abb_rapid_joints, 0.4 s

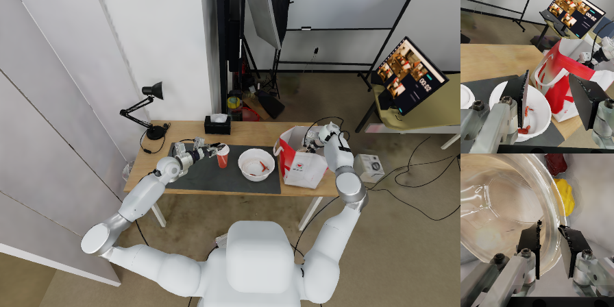R joints 47 57 -104 37 46 -11 -61, 749 -409 161, 39 4 -92, 88 -32 36, 19. L joints -31 -17 49 -107 -119 27 3, 584 127 395, 64 -74 -23, -62 -67 42, 40. Camera -107 64 1179, 63 2 -78, 2 -100 0
T_ROB_R: MoveAbsJ [47.4,57.0,-104.0,37.0,46.2,-10.9,-61.0], vmax, fine, tool0;
T_ROB_R: g_MoveTo 19.1;
T_ROB_L: MoveAbsJ [-30.9,-17.4,49.4,-106.7,-118.9,26.6,3.1], vmax, fine, tool0;
T_ROB_L: g_MoveTo 39.7;

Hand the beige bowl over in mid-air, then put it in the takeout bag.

T_ROB_R: MoveAbsJ [49.8,57.0,-104.1,36.4,45.8,-10.7,-63.1], vmax, fine, tool0;
T_ROB_R: g_MoveTo 39.8;
T_ROB_L: g_MoveTo 40.2;
